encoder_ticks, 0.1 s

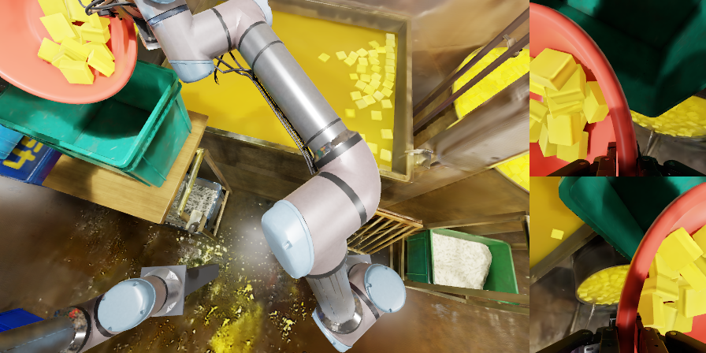R joints 123 -50 40 -135 -80 11, 684 305 594, 60 58 -56, -55 80 24, 18. L joints 113 -88 91 -143 -118 5, 597 608 593, 81 -17 -56, 4 97 -24, 18. Camera 111 -4 953, 34 -4 -94, -5 -100 3
3449,1474,2502,515,1133,2175,18,3332,1043,3086,418,707,2109,18

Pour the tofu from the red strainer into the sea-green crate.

3453,1487,2495,502,1124,2171,0,3339,1054,3089,397,698,2117,0
